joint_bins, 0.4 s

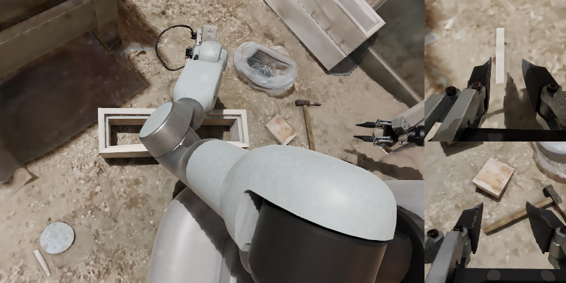R joints -42 33 -2 63 19 15 -69, 417 -346 233, 15 70 -70, 98 -21 0, 45. L joints 33 -72 2 -49 -50 25 -22, 636 275 89, 59 10 -81, 17 -99 0, 31. Camera -17 368 991, 32 -22 -92, 14 -95 28

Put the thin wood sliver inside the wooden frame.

128 128 128 128 128 128 128 125 126 131 136 129 121 125 127 89
